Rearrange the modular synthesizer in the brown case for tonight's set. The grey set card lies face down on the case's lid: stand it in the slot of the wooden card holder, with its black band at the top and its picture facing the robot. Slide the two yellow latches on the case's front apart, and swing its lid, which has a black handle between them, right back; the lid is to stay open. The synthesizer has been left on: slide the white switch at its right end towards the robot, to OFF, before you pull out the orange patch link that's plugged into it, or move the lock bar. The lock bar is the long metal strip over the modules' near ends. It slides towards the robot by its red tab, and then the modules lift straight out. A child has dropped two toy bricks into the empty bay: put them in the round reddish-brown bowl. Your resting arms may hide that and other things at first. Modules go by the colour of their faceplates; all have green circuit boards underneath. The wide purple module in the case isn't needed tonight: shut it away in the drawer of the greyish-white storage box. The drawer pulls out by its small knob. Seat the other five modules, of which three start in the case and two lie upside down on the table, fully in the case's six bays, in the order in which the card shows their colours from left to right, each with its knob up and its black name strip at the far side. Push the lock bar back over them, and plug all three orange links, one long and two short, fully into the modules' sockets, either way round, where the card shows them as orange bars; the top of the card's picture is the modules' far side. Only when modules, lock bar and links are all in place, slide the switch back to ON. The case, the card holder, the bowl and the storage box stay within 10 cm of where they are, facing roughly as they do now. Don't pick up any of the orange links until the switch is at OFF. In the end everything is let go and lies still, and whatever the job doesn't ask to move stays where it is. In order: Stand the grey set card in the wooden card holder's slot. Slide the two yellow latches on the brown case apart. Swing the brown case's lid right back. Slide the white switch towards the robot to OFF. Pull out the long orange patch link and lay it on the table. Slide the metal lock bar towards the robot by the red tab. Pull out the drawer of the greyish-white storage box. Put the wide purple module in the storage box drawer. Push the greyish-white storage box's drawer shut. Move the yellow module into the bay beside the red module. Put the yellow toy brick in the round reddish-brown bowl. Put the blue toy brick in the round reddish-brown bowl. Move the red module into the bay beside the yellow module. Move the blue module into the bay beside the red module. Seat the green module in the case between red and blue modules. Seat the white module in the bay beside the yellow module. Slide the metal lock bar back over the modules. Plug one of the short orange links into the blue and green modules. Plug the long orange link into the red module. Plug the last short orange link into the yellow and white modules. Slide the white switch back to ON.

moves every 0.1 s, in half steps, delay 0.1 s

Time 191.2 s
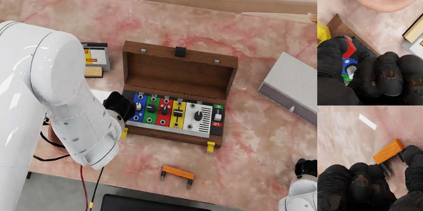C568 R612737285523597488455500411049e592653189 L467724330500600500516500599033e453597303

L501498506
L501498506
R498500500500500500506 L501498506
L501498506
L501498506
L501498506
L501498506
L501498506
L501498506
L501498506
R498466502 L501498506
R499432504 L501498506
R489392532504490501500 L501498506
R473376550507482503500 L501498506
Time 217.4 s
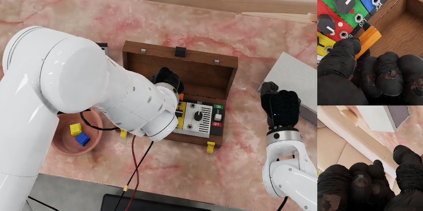C568 R576694333505584555492555417032e612632224 L501715345500600501517499599010e462595300

R501506496
R499506496
hold
hold
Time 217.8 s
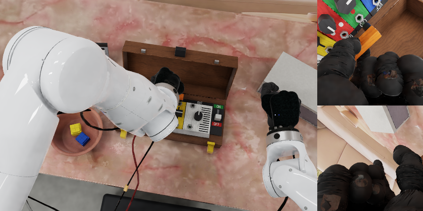C568 R576695333505584554492554416032e612632223 L501715345500600500517500599010e462596300

hold
L498504498502498502494
L497508496506496501494
L501512496
L504514497
L502514502
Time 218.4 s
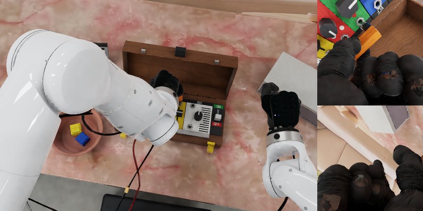C568 R576695333505584554492554416032e612632223 L501717344499600502515498599010e462598300

L500514502
L500510502
L501508504
L500512502e493514505
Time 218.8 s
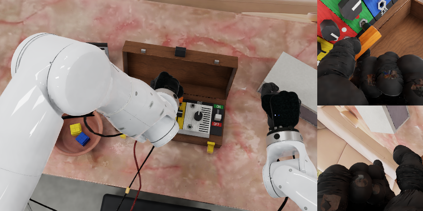C568 R576695333505584554492554416032e612632223 L501719344499600503515497599010e462600300

L500510502e491512505
L498510500
L500512500
L500510500
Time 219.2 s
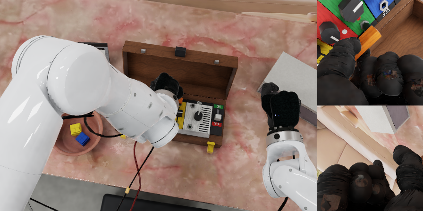C568 R576695333505584554492554416032e612632223 L501721344499600503515497599010e462602301

L500510500
L500512502
L500510500
L500500500
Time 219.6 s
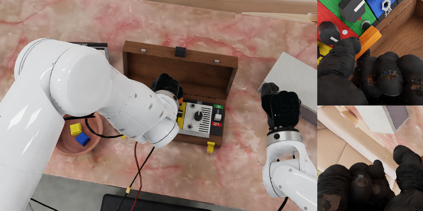C568 R576695333505584554492554416032e612632223 L501722345500600504515497599010e462604301

hold
hold
hold
hold
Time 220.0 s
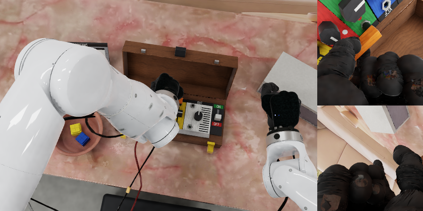C568 R576695333505584554492554416032e612632223 L501722345500600503515497599009e462604301

L500500500502500500514
L500500500502500500511
L500496500500500500513
L500490502500500500509
L503474504502500500505
